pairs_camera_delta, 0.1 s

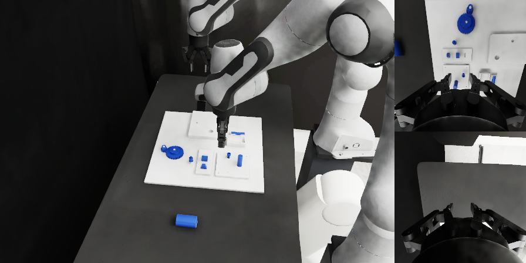R 6 -261 1479, 0 77 64, 99 7 -9, 48. L 81 21 1176, 0 79 61, 11 -61 79, 49. Camera 880, 0 -77 -64

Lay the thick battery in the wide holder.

R: position x=+0 y=+0 z=+0 rotation rx=+0.1 ry=+0.0 rz=+0.0 | L: position x=-12 y=+29 z=-39 rotation rx=+2.0 ry=+0.5 rz=+0.4 grip=+1
